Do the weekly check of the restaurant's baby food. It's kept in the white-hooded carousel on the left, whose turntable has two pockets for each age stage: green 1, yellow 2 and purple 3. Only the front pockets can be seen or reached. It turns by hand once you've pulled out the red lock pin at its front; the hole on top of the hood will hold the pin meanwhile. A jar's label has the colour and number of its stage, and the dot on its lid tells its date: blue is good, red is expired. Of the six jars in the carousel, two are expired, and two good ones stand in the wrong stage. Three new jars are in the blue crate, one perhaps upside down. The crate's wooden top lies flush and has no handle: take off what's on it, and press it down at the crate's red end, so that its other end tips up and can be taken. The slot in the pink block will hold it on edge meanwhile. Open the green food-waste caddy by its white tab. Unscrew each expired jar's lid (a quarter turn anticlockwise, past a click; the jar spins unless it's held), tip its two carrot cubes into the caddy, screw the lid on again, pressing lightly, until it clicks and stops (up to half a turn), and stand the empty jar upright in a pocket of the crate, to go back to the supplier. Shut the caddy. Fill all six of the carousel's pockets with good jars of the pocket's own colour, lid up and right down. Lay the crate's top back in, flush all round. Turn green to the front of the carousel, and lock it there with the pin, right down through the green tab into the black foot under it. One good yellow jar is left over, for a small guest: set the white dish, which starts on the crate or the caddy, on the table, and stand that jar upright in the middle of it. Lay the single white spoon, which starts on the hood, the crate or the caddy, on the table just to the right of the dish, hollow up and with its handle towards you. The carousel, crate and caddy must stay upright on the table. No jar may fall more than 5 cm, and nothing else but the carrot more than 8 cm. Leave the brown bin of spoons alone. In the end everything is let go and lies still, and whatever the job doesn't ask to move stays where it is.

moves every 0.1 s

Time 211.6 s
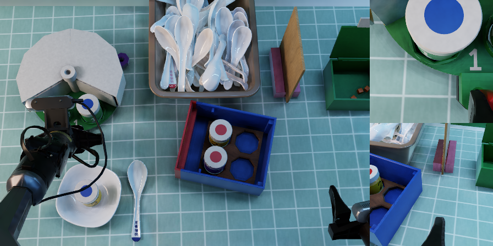C570 R575710300483548586598498520070 L446744332498589546600499507017

L499510501
L499512502
L499511502
L499506502
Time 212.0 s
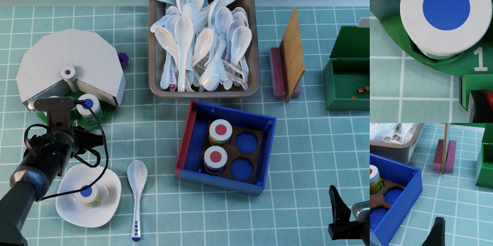C570 R575710300483548586598498520070 L446748332497590544600500506017

L499502501
hold
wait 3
L499501500499500500522
L499501500499500500522
